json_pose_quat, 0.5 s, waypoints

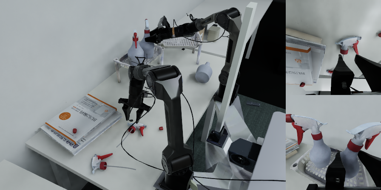R 476 -318 235, 91 29 -28, 33 -94 8, 53. L 285 135 71, 1 22 -97, -99 -14 -4, 39. Camera -174 795 834, 41 -67 -62, -85 -52 0
{"right": {"position": [0.476, -0.318, 0.235], "rotation": [0.070, -0.785, -0.155, -0.596], "gripper": 0.053}, "left": {"position": [0.285, 0.135, 0.071], "rotation": [0.089, -0.753, 0.649, 0.069], "gripper": 0.039}}

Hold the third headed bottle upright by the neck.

{"right": {"position": [0.471, -0.319, 0.238], "rotation": [0.069, -0.783, -0.154, -0.598], "gripper": 0.054}, "left": {"position": [0.285, 0.136, 0.065], "rotation": [0.087, -0.754, 0.647, 0.071]}}
